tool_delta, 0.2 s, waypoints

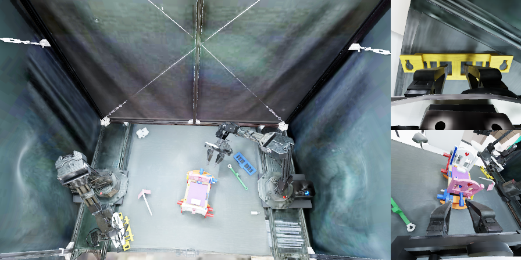R 112 1089 366, -35 48 -80, -91 -38 17, 31. L -337 1200 48, 0 100 0, -40 0 92, 27. Camera 1215, 2 88 47, 100 -2 0

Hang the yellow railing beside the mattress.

R500500500500500500501 L500500500500501500495
